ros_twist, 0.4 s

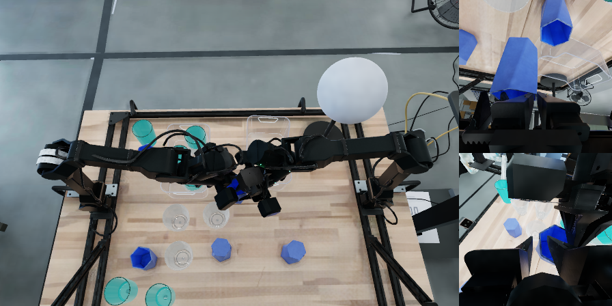R -34 -9 226, -22 62 -75, 93 37 3, 23. L 21 9 219, 21 -67 -71, 94 34 -5, 4. Camera -285 20 1018, 43 0 -90, -1 -100 -1

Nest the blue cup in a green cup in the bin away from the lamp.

right_twist: {linear: {x: -0.010, y: -0.087, z: 0.047}, angular: {x: -0.08, y: -0.02, z: 0.05}}
right_gripper: {position: 0.030}
left_twist: {linear: {x: 0.038, y: 0.025, z: 0.000}, angular: {x: 0.00, y: 0.00, z: 0.01}}
left_gripper: {position: 0.000}
